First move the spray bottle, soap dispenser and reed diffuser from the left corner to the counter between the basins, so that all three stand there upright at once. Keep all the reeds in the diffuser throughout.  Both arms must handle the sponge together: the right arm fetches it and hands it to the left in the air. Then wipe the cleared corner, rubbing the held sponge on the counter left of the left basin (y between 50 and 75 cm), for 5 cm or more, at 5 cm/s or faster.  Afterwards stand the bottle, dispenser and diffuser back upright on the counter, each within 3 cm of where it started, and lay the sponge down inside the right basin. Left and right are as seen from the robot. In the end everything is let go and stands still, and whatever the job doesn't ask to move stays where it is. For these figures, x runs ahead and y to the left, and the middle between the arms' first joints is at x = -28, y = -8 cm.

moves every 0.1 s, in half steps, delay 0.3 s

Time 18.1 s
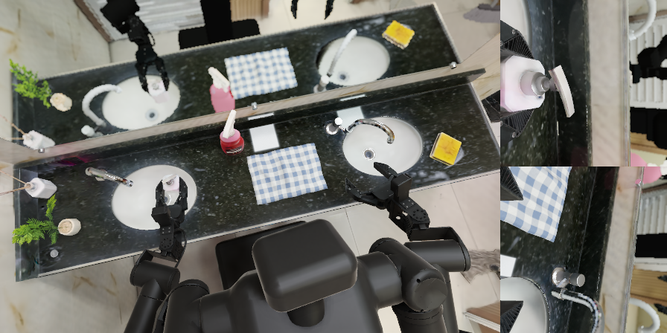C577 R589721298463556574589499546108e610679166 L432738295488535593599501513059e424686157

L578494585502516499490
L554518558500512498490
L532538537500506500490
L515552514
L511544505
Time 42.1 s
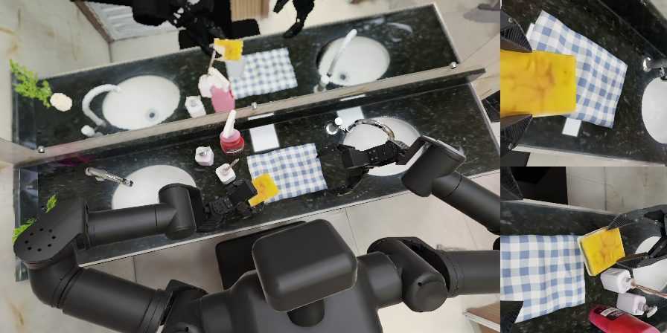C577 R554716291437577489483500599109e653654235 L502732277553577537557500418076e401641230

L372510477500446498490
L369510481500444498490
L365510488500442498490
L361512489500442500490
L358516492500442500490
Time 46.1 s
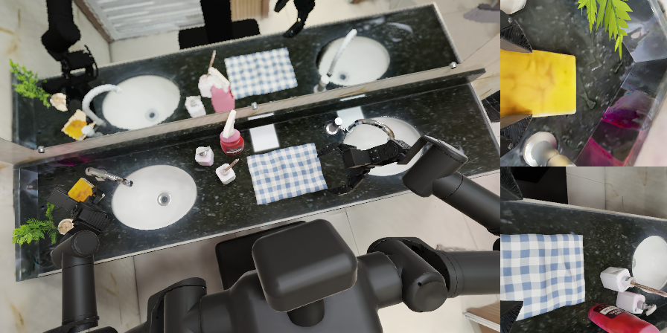C577 R554716291437577489483500599109e653654234 L347755277447576538558500582076e406680178

L511512482497500497490
L488512514496506499490
L462508546498510500490
L450508564498512500490
L457508551498510500490
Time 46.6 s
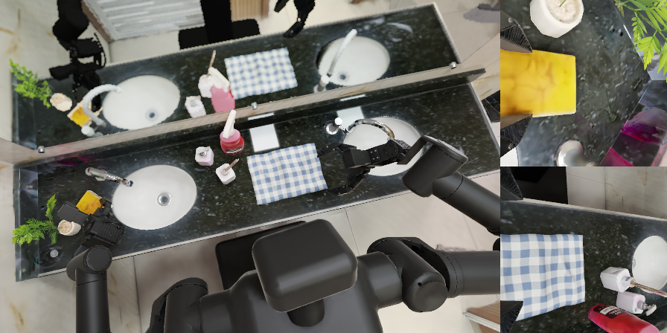C577 R554716291437577489483500599109e653654234 L354755268445576534553500585076e412682169

L471510536499508498490
L497508503498502500490
L519506474498496500490
L543508442499490498490
L555510425499486498490
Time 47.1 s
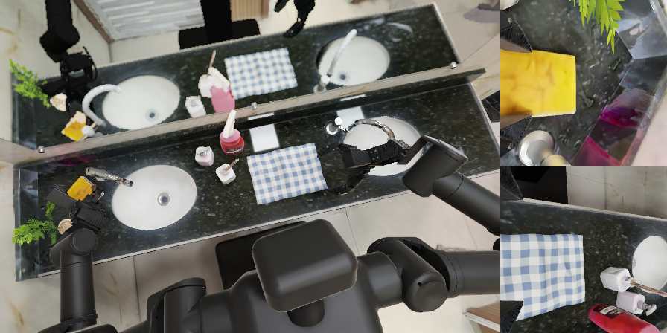C577 R554716291437577489483500599109e653654234 L344755280448576539559500580076e405679179

L549512432499490498490
L540512446496494499490
L523512466496496499490
L510512484
L504510491
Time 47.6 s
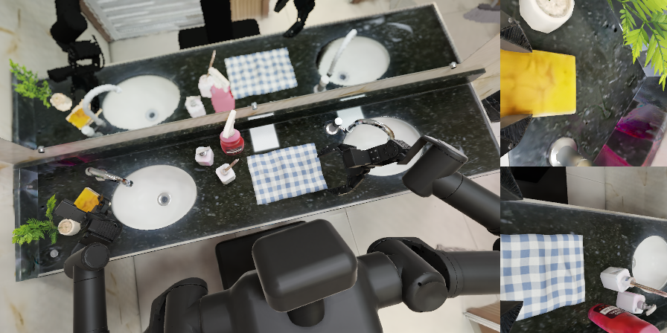C577 R554716291437577489483500599109e653654234 L353755268444575535553499585076e411682169

L504508493
L503508495
L501506494
L501506494
L501506496
L507480496498502500490
L511456497498506500490
L533448502500520500490
L548448507503534503490
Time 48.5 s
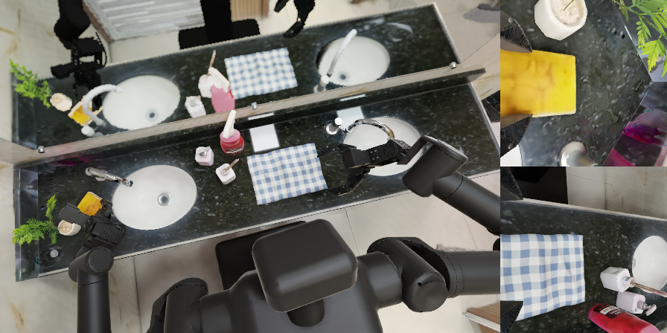C577 R554716291437577489483500599109e653654234 L356755265445576533552500586076e413681166

L577462504502548500490
L595470500502556500490
L607472501501560502490
L613474501500560502490
L622474505500560502490
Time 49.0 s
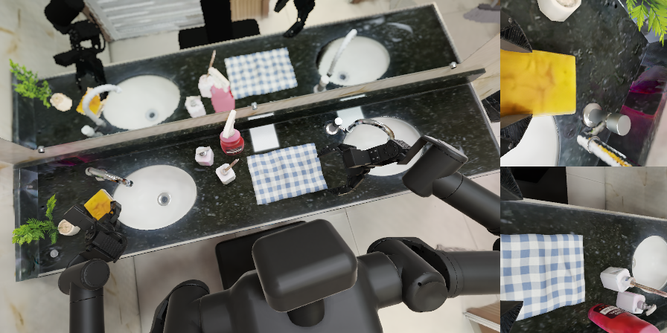C577 R554716291437577489483500599109e653654234 L370747265458577548574499567076e415674158

L626474506501560502490
L634478506502560500490
L639478505502560500490
L642478510502560500490
L644480510502558500490
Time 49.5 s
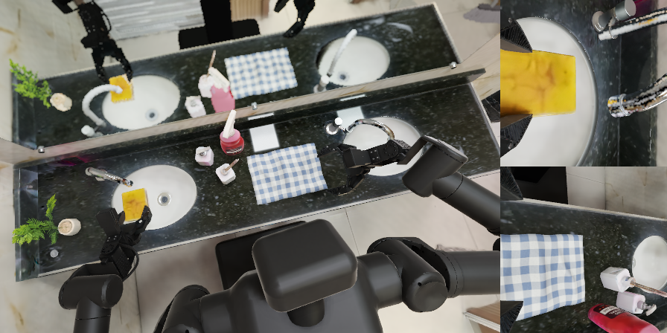C577 R554716291437577489483500599109e653654234 L402742266489577563598500518076e418664149

L643480512502556500490
L648482511500554500490
L649480515502554500490
L648482517502554500490
L645482521502552500490
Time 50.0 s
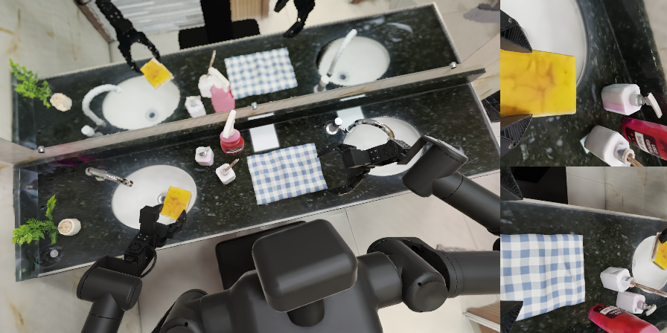C577 R554716291437577489483500599109e653654234 L437738267521577560595500468076e412657154

L644480525502550500490
L643480528502548499490
L640480532502546500490
L636484535501542502490
L637484537504542501490
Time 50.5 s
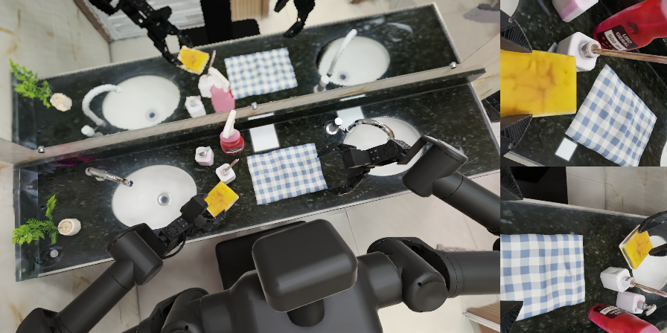C577 R554716291437577489483500599109e653654234 L474735271545577545572499430076e398652184

L640484542504540499490
L642482543502538499490
L637482546504536499490
L631480544504534499490
L601484533502524499490
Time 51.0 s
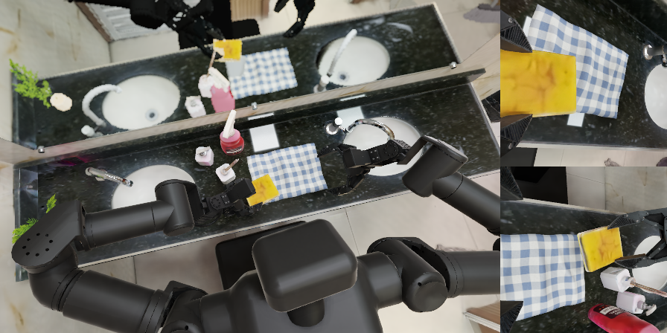C577 R554716291437577489483500599109e653654234 L509732279558577526543499410076e403640237

L576486527502518499490
L540492512500510498490e537488527
L517492506
L503494503
L506494501
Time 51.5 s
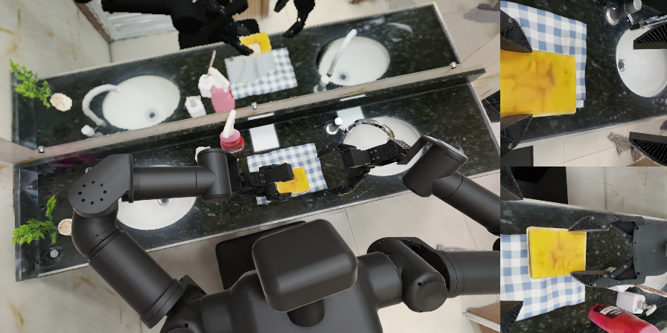C577 R554716291437577489483500599109e653654234 L533729287563577513522499402076e422638261

L506494501
L506494501
L504496501
L502496500
hold
hold
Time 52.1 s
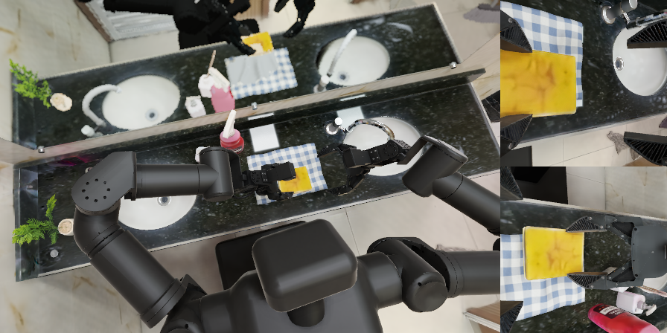C577 R554716291437577489483500599109e653654235 L534729287563577513521500402076e424636262

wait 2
R488518499500498500500
R474536496500496500500
R465552492498494500500
R458560488498494500500
R466554488
R474542488
R487522495498500500460
R499508496498500500460
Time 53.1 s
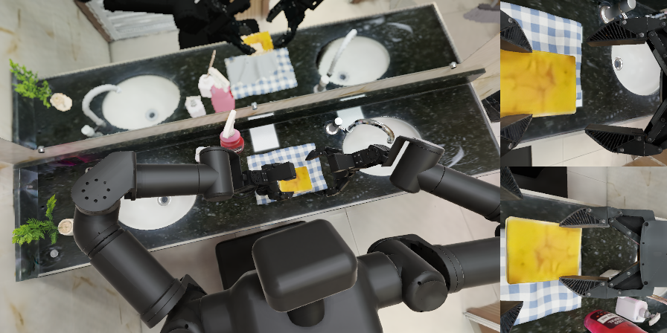C577 R546726290437577488480499598109e651650245 L535728287563576513521500402076e424636262

R502502500498500500460
R500500502500500500474
R500500502500500500488 L504498501
R500500502500502500488 L504498501
R500500502500500500488
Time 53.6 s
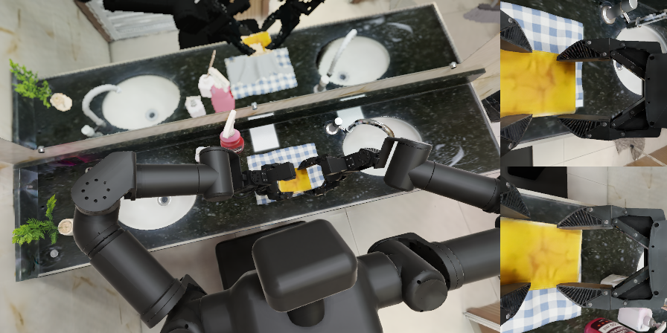C577 R543730289437577486479500598077e650648250 L534729287563577513521500402076e424636262

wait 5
L502500499500500500533
L502498499500500500533
L499502498500500502526
L494506499500500502511
R525500498500510500490 L478486497
R550502498500518498490 L463464493
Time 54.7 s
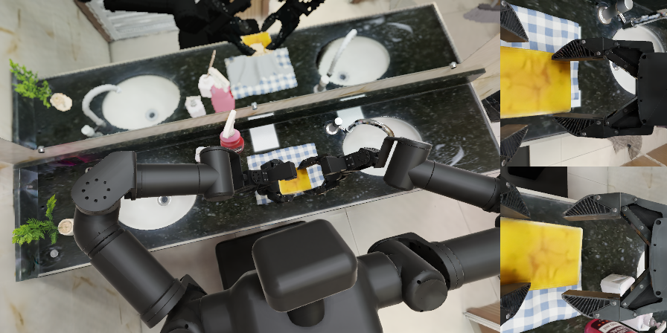C577 R543730289437577486479500598077e650648249 L535728287564576513521500402101e423636261

R587500496500532498490 L439440489501494502500
R612498496500540498490 L424428484502488500500
R629500496500548498490 L415450477502472500483
R637502494500548498490 L414480473502458500483
R642506493499550496490 L403500468498448500470
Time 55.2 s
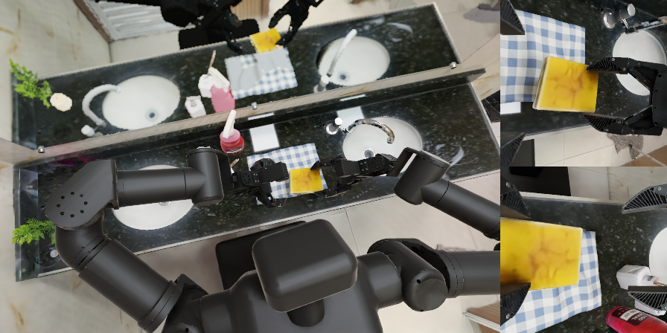C577 R557730288438578496494500600077e652655230 L526720285563577514523499403108e416632253

R645508498499550496490 L393502476498442500477
R645512506497550495490 L385504491498440500472
R648516511498550493490 L382502502498440500481
R641520522498550493490 L383502517500442500476
R639526528497552495490 L385500524500444500484
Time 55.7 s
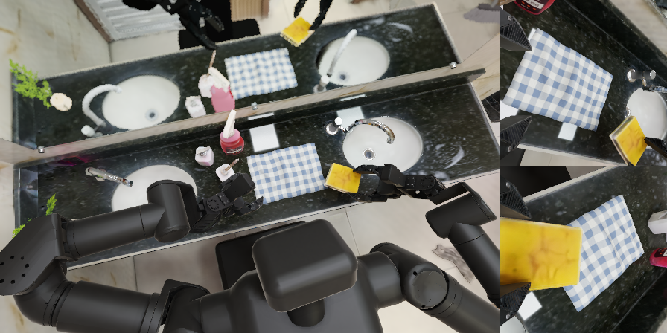C577 R591731288443580521535500594077e645660192 L501715280550576540562501422076e399634226

R632530540497550495490 L411500520498458500485
R630534548497550495490 L437500516500470498491
R611546560497544497490 L467500510500484500494
R595558566496540499490 L489502502
R557574569498528500490
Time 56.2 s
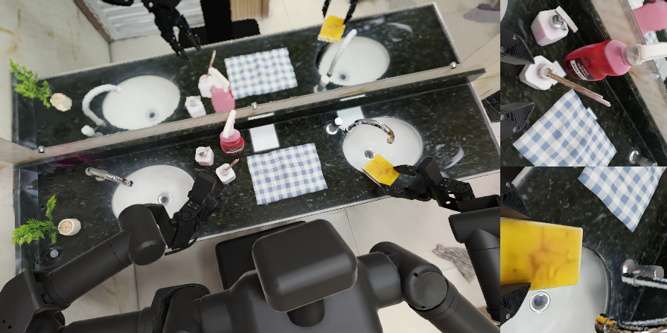C577 R626738295462583541573500568077e640664186 L475716285528577558590500457048e393644201

R529586569498518500490
R500592562498508501490
R486590558e497550565
R479590554e491550564
R476588556
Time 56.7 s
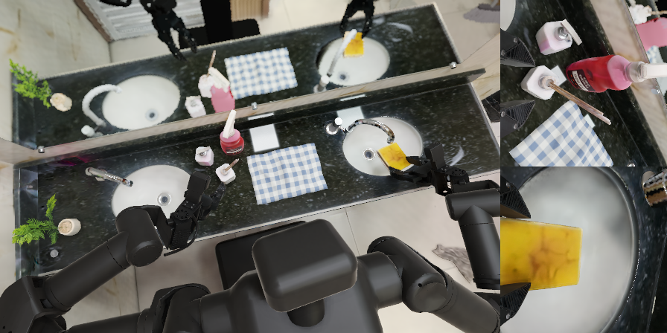C577 R644756310476585547589500546077e643675201 L472716285525577559592500461044e393645198

R480578547
R485570536
R492554523
R496542517
R498522510
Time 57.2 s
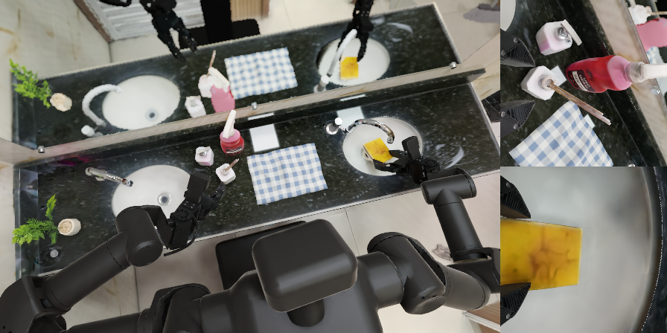C577 R640778323476585547589500546077e641685216 L472716285525577559592500461044e393645198

R497508503
hold
hold
hold
R500502500500502500520 L505516514
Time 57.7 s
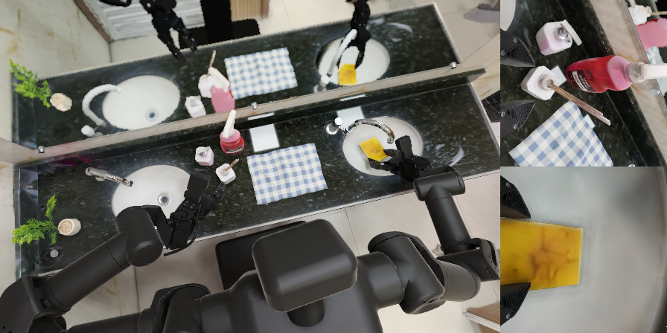C577 R639785325475585547589500546077e639689221 L472716285525577559592500461044e393645199

R500502500500502500520 L510534527
R498500500500500500517 L516556537
R500498500500500500508 L520568544
R501480494 L521572542
R503462488 L520568538
R510432478 L516554528
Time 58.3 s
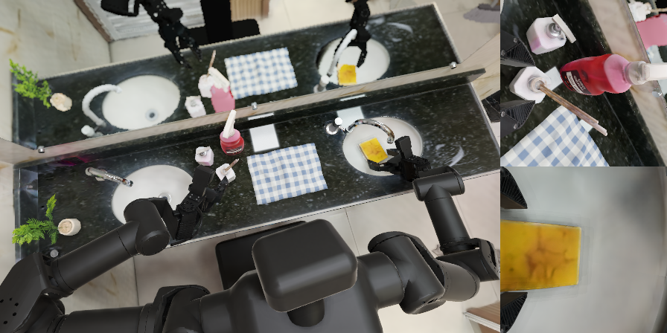C577 R639785325476585547589500545096e639689220 L474722293525576560592501461044e394643209

R512412466 L513542522
R519398455 L507522512
R523394448 L503508503
R524392444 L502500500500500498468
R522392444 L502498499500500498468
